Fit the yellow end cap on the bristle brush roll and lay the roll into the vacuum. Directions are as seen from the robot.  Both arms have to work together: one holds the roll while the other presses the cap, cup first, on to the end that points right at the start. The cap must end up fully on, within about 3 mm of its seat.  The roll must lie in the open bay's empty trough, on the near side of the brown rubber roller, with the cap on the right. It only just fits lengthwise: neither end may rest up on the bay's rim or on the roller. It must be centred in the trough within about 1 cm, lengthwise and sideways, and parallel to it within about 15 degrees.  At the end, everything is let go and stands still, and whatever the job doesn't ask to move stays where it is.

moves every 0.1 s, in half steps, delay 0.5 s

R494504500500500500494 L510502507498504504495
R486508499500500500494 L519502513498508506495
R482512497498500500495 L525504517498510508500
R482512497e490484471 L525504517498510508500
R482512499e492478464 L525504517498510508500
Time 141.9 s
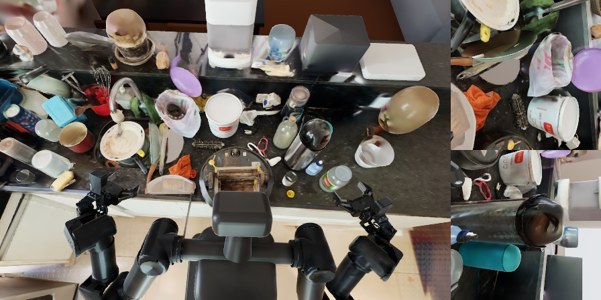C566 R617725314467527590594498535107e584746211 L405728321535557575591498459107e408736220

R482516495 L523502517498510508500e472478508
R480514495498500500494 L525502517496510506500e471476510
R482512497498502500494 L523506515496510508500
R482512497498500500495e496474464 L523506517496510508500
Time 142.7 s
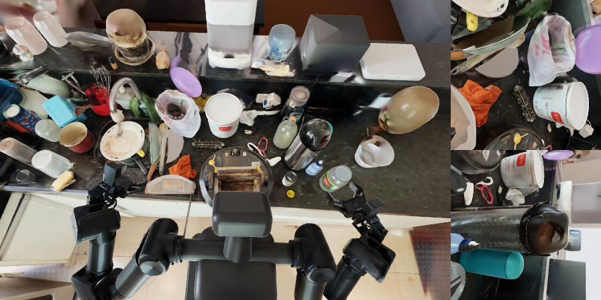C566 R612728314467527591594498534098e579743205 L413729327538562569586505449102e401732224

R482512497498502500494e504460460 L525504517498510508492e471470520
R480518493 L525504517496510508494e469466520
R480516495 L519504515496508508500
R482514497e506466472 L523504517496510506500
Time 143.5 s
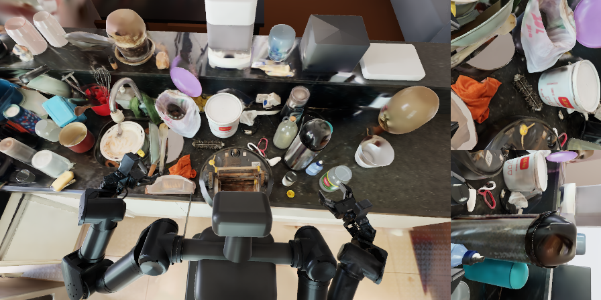C566 R605732313468528591594498534089e578734194 L423730333539568562577513437094e391724232

R482514499e516454471 L521502517498510508500
R480522493 L523504517498510506500
R482518495496500502500 L523504517496510506500
R484514497496502500494e515464481 L523502517496510508500e480458533
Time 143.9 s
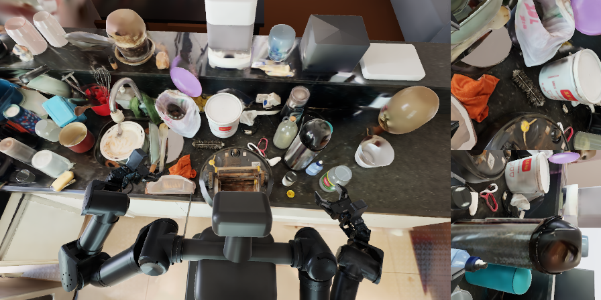C566 R602734313468529590594499533086e578729190 L428731337540571558571515432092e388720238

R484514499498500500494e523454479 L523502517498510508500e480454531
R480520495 L521504517498510508500
R484520495 L521506515496510508500
R484518497e521464487 L523504517498510508500
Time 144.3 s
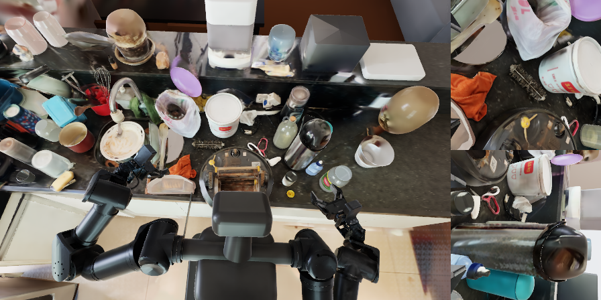C566 R599737313468529590594499533083e580723186 L432732340540574554566518427089e383714245

R486516499498502500500e531454486 L521502517498510508500
R482522495494498500495 L521504517496510506491
R484518497496498502495 L521506519498508506491
R486516499e526470497 L521506517498508508494
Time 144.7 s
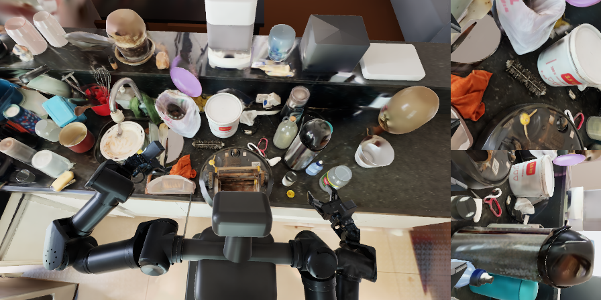C566 R596739313469530590594499533078e582717183 L437733343539577550559520422089e380705252

R486516499e534462496 L521506515496510508500e498422532
R482524495 L517506517496510508500
R484522497 L517512517496508508500
R488516499498500500500e522480501 L517510515496508508500
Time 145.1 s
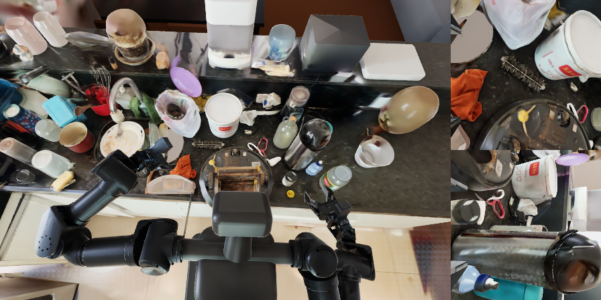C566 R593742313469531590595499532075e586712182 L442733347539580546553522418084e378696259

R490514501498502500495e528476502 L517512513496508508494
R486520497496498500495 L517514515496508506494
R488518499 L519518515496508506500
R490516501 L517518515496508506500
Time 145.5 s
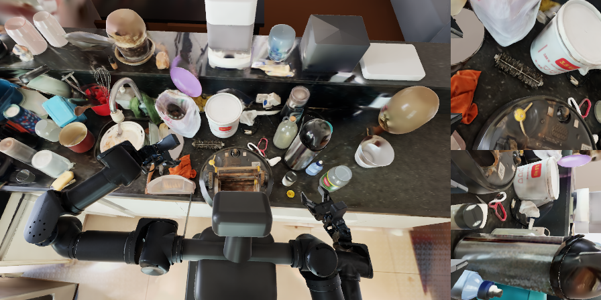C566 R591745313469531590595500533073e590708182 L447734351538582543546523414081e378682266

R490514501e516492505 L519514515496510506500
R490514501e520490505 L519512515498510504500
R488520499 L521512515498508504500
R488518499 L517514515496508506500
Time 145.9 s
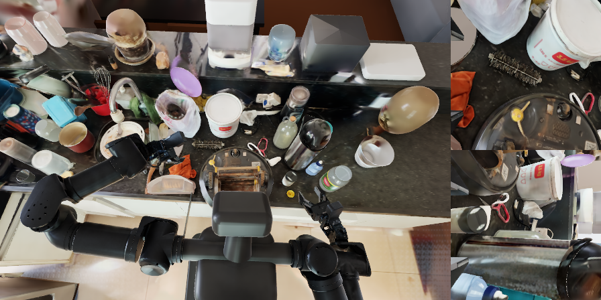C566 R589748313470532590595500532069e593706182 L451735354537584539539524411076e381670273

R490514501 L517514517498508504495
R492512502500502500500 L517516517498508504495
R492514502 L517520515498508504500
R492514502e510502505 L519518517498508502500
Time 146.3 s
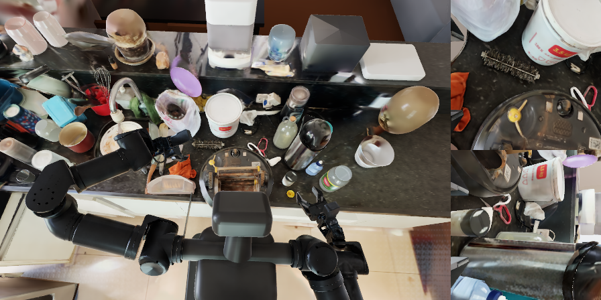C566 R587751313470532590595500532069e595705183 L455738357537586536532524409075e385663280

R494514502e512502507 L517518515496508502500
R490516501 L517518517498508504500
R492516502 L517518517498508504500
R492512502 L517518515498508502500
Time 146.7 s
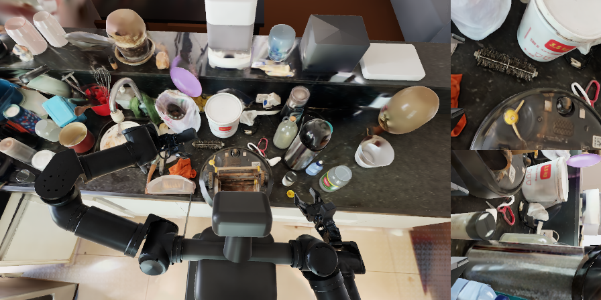C566 R585754313470533590595500532069e595706183 L459741361536587533526524407071e389659287

R492512502500500500493 L515518515498506502495
R494514502498500500493 L515520513498506500495
R494514504 L515522515498508500500
R494514504 L513524515498506500500
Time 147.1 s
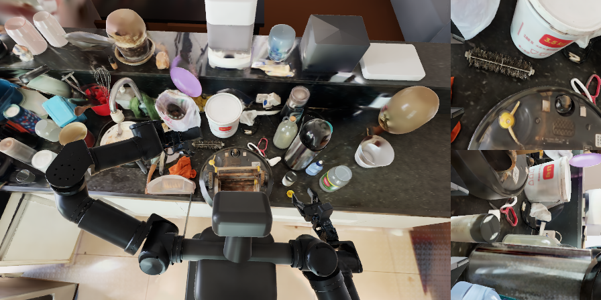C566 R584757313471533590595500531069e596707184 L462744364536589529521523405071e394657293

R494516502 L515524515498506500500
R494516502 L515522513498506500500
R494514504 L515522513498506502500
R494512504 L515522513498506502500
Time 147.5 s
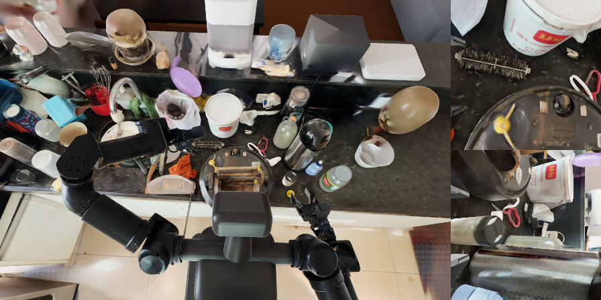C566 R583759314471533590595500531063e597709185 L466747367537589527516522404067e397657298

R494512502 L513522513500506498500
R494514502 L511524513500506498500
R494516504 L509528512498506498500
R494514504 L511526513498506498500
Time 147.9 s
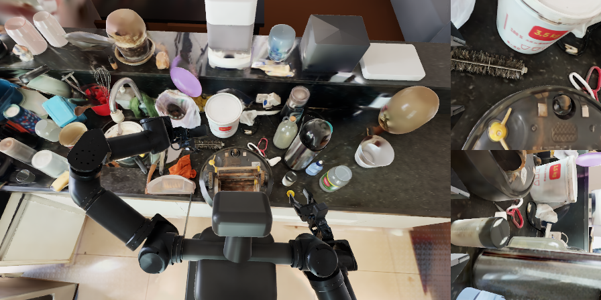C566 R582763314471534589595500531062e597711186 L468752370538589524511521403066e401659303

R494514504 L509526514498504498500
R494514504 L511526513498504498500
R494514502 L511526511498506498500
R496512502 L511526511
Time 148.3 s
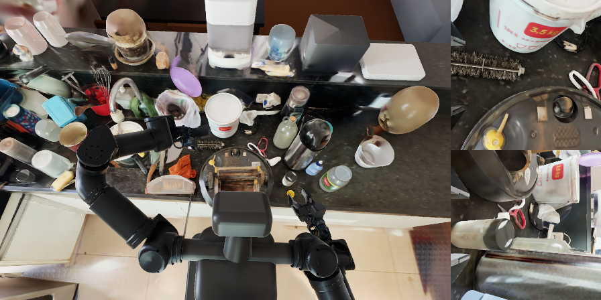C566 R581766315471534589595500531062e597713186 L471756373539589522507521402066e404661306

R498508502 L506516506
R496506502 L506514506498502498494
R496508502 L507516510500504498494
R496510504 L506520508500504498500
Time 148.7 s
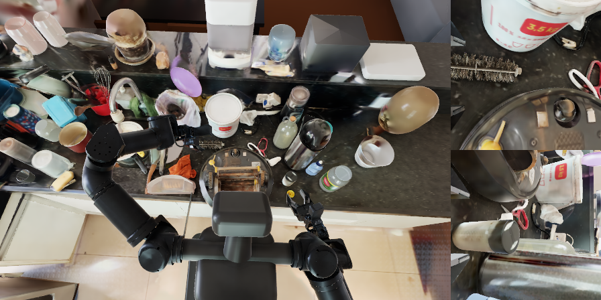C566 R580769315471534589595500531062e597715187 L473761376542589520504520402066e406664310

R496510504 L506518506
R496508502 L504516506498502498500
R496506502 L506514506
R496506502 L504514506
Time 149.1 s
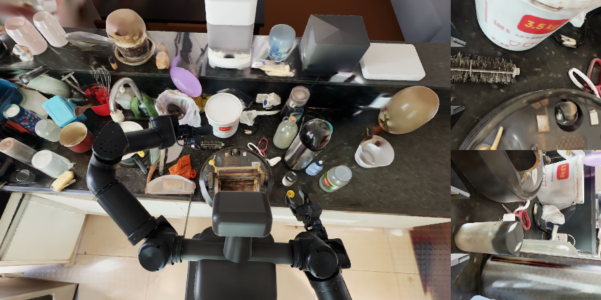C566 R580770315471534589595500531062e596716188 L474764378543588518502519402063e408666312

R498506502 L504512506500504498500
R498506502 L504510504
R498504502498500500500 L502510504
R496504502 L504508504
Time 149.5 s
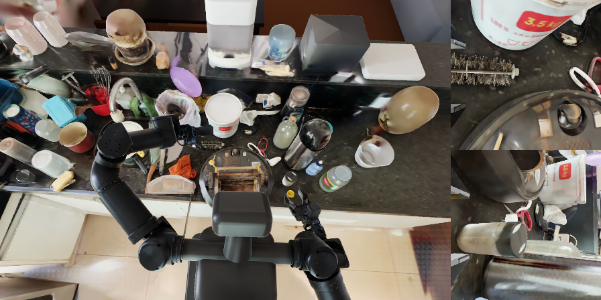C566 R580772316471534589595500531062e596717189 L475767379544588517501518402061e410669314

Re490506499 L504508504
R498502502e490506499 L504508502500502498500
R500502502 L504506502
L502506502
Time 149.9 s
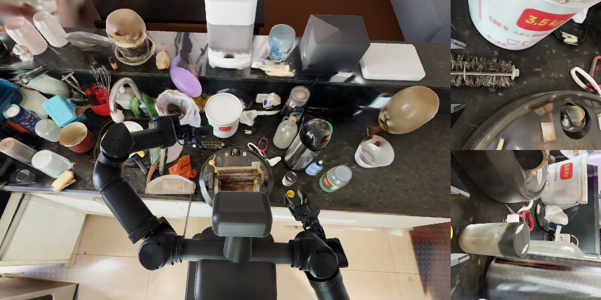C566 R579774316471534589595500531062e596718189 L476769380545588516500518402061e411671315

R498502500 L502506504
R498504500 L502506504
R498504500 L502506502498502500500
L504504500
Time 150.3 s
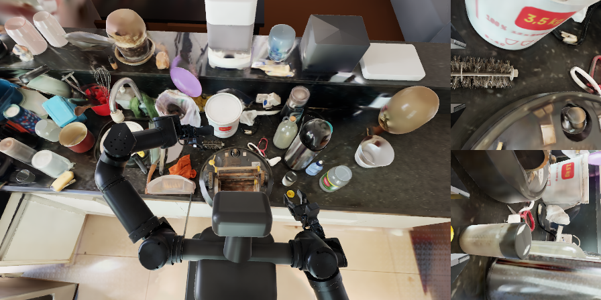C566 R579774316471534589595500531062e595719189 L477771381546587516499518402061e411672316

R498502502 L504504502
R498502502 L504506502
R498502500 L502506502500502498500e498514500
R498504500 L502506502e496514500
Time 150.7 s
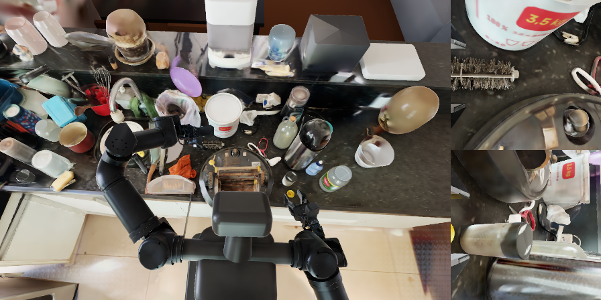C566 R579775316471535589595500531062e595719189 L477772381546587515499518402061e412673316

R498504500 L502506504
L502504502
hold
hold
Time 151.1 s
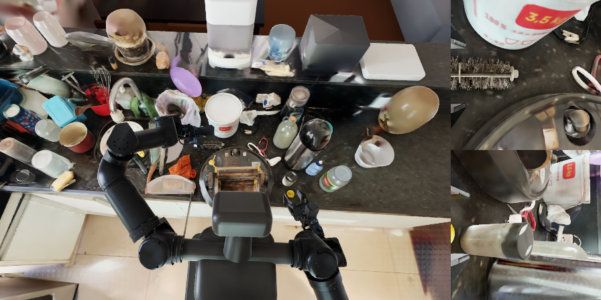C566 R579775316471534589595500531062e595719189 L477773382547587514498517402061e413674317

hold
hold
R506506504500500500493 L504508506
R512512507500500500493 L509518514
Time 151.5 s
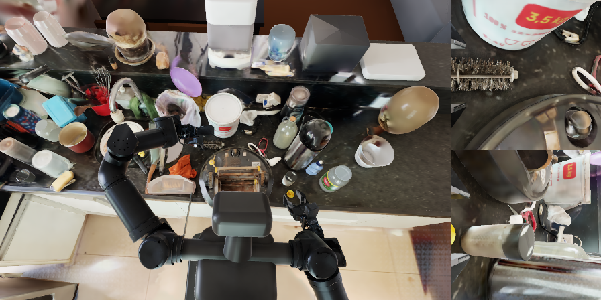C566 R579776316471534589595500531062e595720190 L477773382547587514498517402061e413676317

R513512509500500500495 L511522513
R508514508500500500495 L506524508500500500495
R504518508 L504528504500500500495
R502522506 L502532504
R500514506 L502520502
R500514504 L500520500
R498516504 L500524502
